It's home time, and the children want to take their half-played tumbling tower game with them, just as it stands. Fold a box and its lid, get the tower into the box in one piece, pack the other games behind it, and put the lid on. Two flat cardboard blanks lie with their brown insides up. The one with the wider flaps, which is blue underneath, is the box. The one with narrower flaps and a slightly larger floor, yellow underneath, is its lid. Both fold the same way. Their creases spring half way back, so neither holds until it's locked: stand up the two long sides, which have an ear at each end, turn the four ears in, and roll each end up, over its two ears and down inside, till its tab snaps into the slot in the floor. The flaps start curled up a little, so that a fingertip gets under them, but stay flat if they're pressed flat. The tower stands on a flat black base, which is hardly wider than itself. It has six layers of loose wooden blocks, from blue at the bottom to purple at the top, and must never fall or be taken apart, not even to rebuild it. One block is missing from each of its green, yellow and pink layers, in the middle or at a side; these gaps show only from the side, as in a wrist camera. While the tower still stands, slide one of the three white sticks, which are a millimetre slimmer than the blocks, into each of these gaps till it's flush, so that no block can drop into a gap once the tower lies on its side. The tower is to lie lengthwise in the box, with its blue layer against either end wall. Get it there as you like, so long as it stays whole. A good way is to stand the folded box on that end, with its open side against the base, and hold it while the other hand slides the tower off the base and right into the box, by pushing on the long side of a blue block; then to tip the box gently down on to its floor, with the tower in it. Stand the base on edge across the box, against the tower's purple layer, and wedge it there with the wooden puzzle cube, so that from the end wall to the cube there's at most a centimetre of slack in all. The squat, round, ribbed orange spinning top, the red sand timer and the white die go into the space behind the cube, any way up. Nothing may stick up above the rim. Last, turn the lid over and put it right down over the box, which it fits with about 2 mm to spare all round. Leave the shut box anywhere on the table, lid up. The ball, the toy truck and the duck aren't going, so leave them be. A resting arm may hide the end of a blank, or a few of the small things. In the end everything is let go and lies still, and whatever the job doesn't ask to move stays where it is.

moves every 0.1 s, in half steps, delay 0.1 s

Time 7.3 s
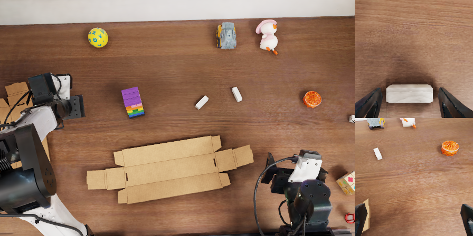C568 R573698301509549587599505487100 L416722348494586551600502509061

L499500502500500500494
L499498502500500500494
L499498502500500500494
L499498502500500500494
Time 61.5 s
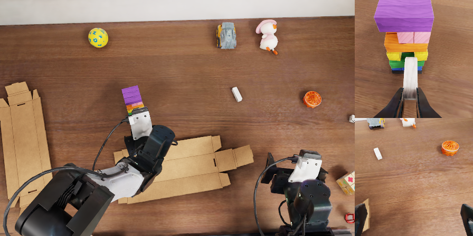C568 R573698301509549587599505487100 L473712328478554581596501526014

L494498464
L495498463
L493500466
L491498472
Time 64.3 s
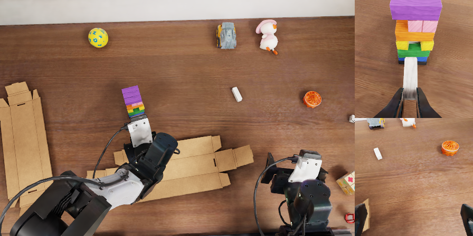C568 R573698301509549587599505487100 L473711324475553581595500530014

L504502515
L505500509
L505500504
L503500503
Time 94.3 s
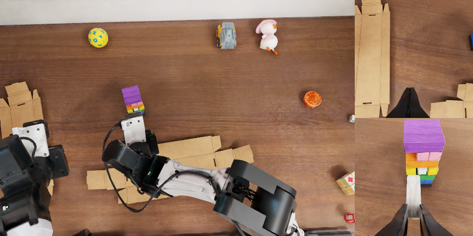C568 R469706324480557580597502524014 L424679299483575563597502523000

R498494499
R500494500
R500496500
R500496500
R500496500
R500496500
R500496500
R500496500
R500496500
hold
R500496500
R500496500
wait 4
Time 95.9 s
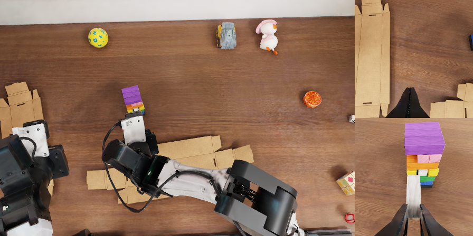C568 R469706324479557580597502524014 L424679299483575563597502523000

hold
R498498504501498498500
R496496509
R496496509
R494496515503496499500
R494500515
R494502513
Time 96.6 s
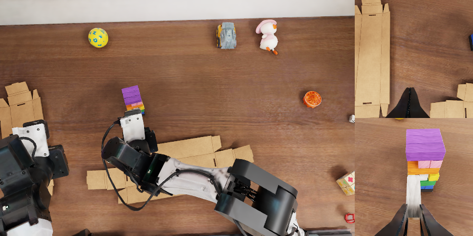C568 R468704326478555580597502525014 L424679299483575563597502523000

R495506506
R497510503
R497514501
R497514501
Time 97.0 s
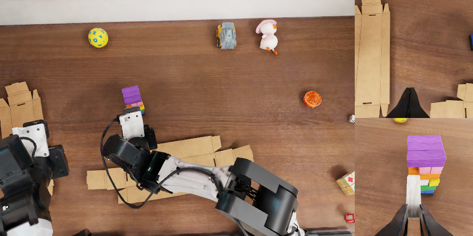C568 R467703327478555581597502525014 L424679299483575563597502523000

R499514502
R499514502
R500514500
R500514500
R500514500
R501514498
R501510498
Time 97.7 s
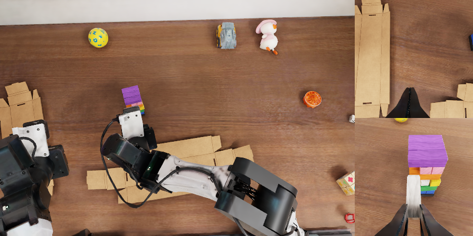C568 R467704327478555580597502526014 L424679299483575563597502523000

R500504500
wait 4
R498500504
R499502506
R498502510
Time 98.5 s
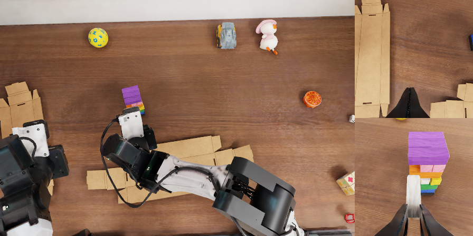C568 R467705327478556580597501526014 L424679299483575563597502523000

R498502510
R499500508
hold
hold
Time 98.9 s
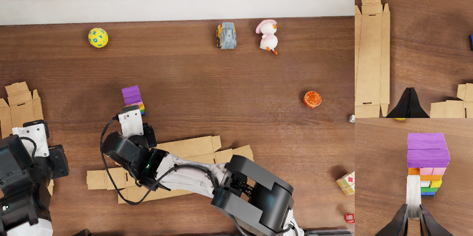C568 R467705329478556580597501526014 L424679299483575563597502523000

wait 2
R498500504
R497500507
R498500510
R498500510
R499500508
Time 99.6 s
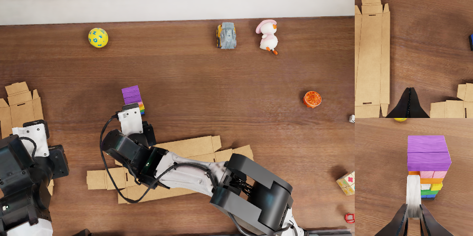C568 R467705330478556580597501526014 L424679299483575563597502523000

R497500507
R498500505
hold
hold
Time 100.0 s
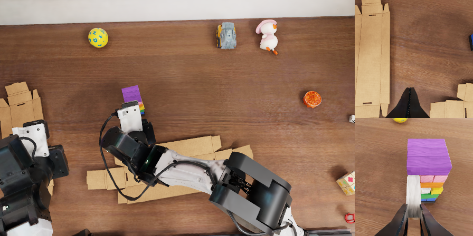C568 R466705331478556580597501526014 L424679299483575563597502523000

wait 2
R500504500
R500506500
R498504504
R499502508
R497500512
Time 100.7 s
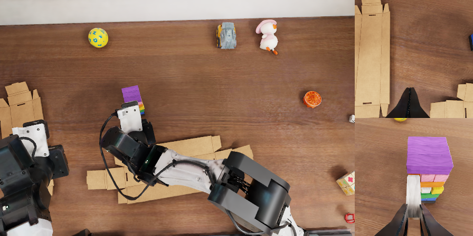C568 R466705332478556580597501526014 L424679299483575563597502523000

R498500510
R496500509
R496500509
R498502505
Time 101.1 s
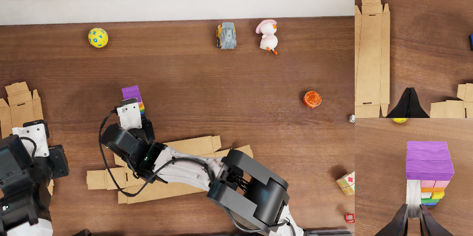C568 R466705334478556580597501526014 L424679299483575563597502523000

hold
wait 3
R498500504
R497500507
R497500512
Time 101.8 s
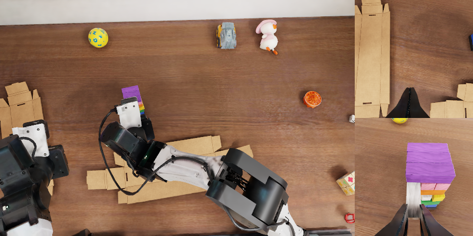C568 R465705335478556580597501526014 L424679299483575563597502523000

R497500512
R497500512
R497500512
R497502512
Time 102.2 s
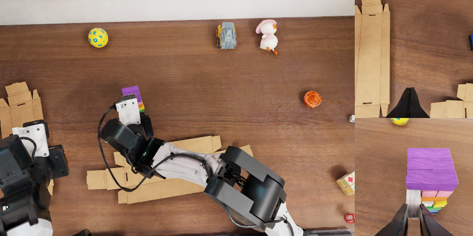C568 R464705337478555580597502526014 L424679299483575563597502523000

R500502511
R499502506
hold
hold
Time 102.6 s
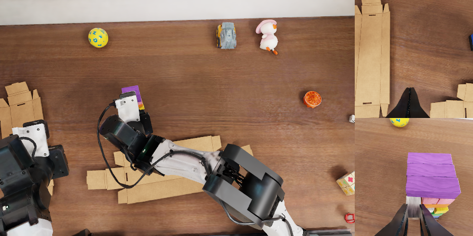C568 R464705338478555580597502526014 L424679299483575563597502523000

R503504499
R503504499
R503504499
hold
hold
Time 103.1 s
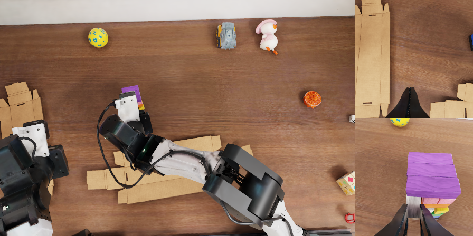C568 R464705338478555580597502526014 L424679299483575563597502523000

hold
hold
R502500501501498498524
R500500500501498498524
R501500498500498500513
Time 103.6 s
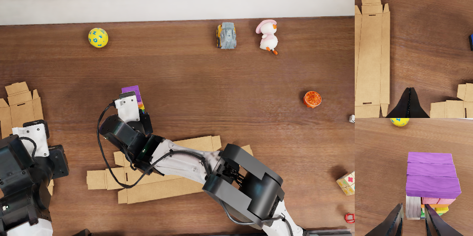C568 R464705338478556580596501526037 L424679299483575563597502523000

hold
hold
hold
hold
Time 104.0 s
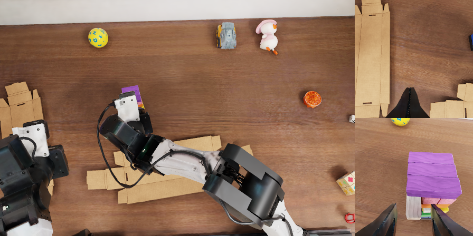C568 R464705338477556580596501527037 L424679299483575563597502523000

hold
hold
R504502500
R504502500
R504502500
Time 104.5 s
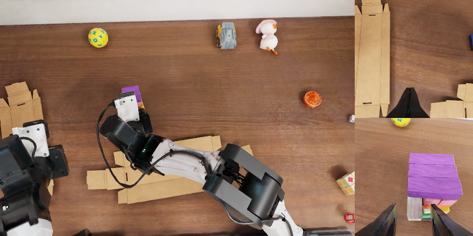C568 R464705338477555580596501527037 L424679299483575563597502523000

hold
hold
hold
R501500487
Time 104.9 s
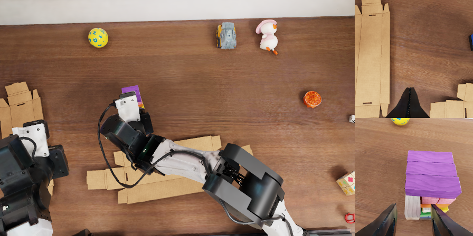C568 R464706338477556580596501527037 L424679299483575563597502523000

R502500477
R500498471
R497486477
R491476476504502506500
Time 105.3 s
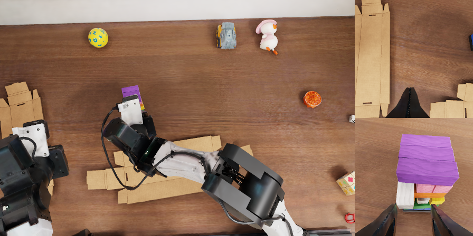C568 R466710337479558579596498527037 L424679299483575563597502523000

R492472474505502509500
R493470475505502509500
R495472476506504507500
R495472476506504507500
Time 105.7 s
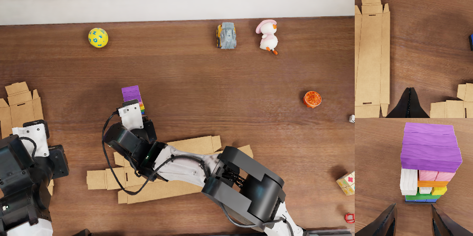C568 R467711334478558578596499528037 L424679299483575563597502523000

R496472481506504507500
R495470487506504507500
R492468492506504507500
R492468492506504507500
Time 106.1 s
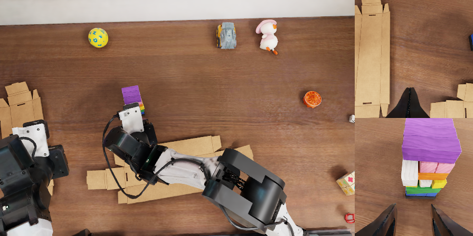C568 R467711332478559578596499528037 L424679299483575563597502523000

R492468492506504507500
R492468492506504507500
R494472495504502506500
R496484498
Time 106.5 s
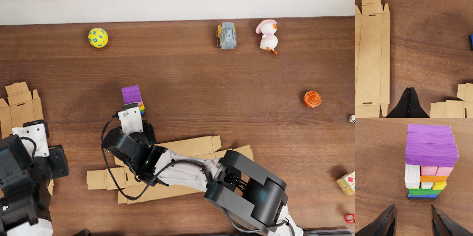C568 R466708331478557579596501527037 L424679299483575563597502523000

R500496500
hold
hold
R498502505501500498463
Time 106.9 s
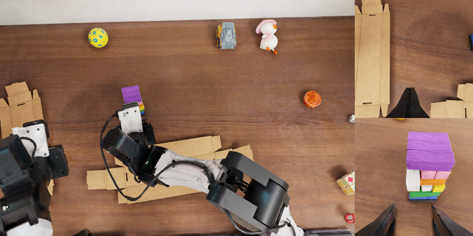C568 R466707331478556580597502526037 L424679299483575563597502523000

R498502510501500498463
R498502514501500498487
R496502520
R494502524
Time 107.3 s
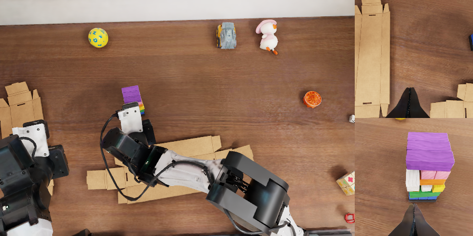C568 R466707331478556580597501526000 L424679299483575563597502523000

R492502523
R494506519
R497510516
R497512516
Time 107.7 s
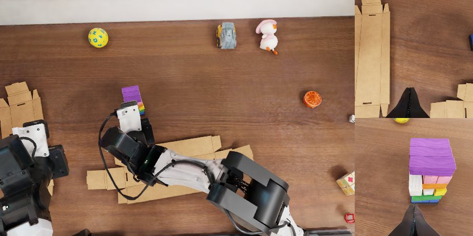C568 R465705332477555580597502526000 L424679299483575563597502523000

R497512516
R498516514
R501520507
R501516503
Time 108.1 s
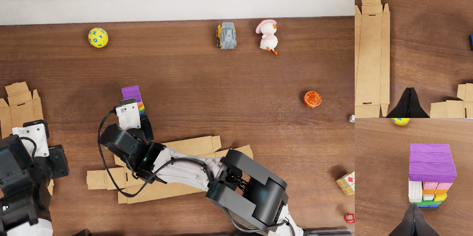C568 R465705334478555581597501526000 L424679299483575563597502523000

R498506499
hold
R497500503
R497500507
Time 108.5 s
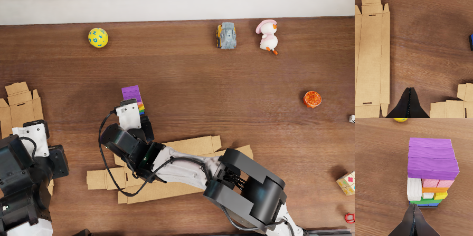C568 R465707334478556580596501526000 L424679299483575563597502523000

R498498510
R499498508
R499498508
R497498507
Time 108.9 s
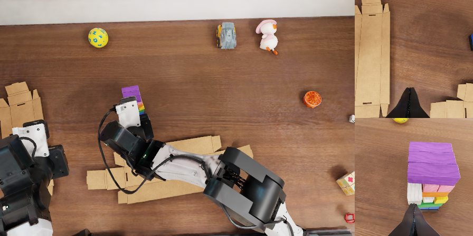C568 R465706335478556580597501526000 L424679299483575563597502523000

R498500510
R498500510
R499500506
hold
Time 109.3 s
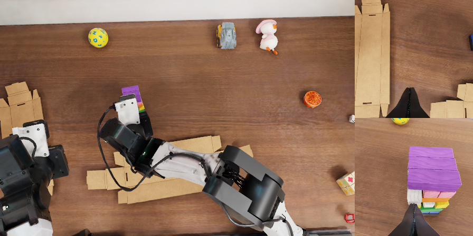C568 R464706337478556580597501526000 L424679299483575563597502523000

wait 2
R499498502
R498498504
R499498506
R499500508
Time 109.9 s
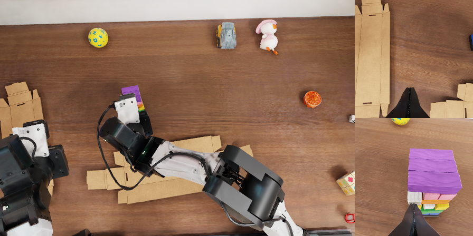C568 R464706337478556580596501526000 L424679299483575563597502523000

R499500508
R498500505
hold
hold
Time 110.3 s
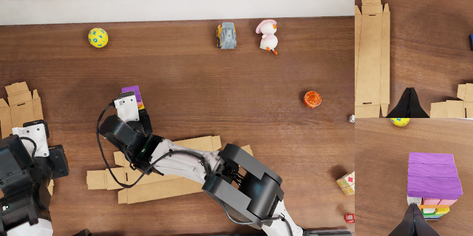C568 R464705338478556580596501526000 L424679299483575563597502523000

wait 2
R505496474498500499540 L500500500500500500540
R510490448498500499540 L500500500498500499540
R529488449491490485540 L500500500500500500540
R546480455486480472540 L500500500500500500533
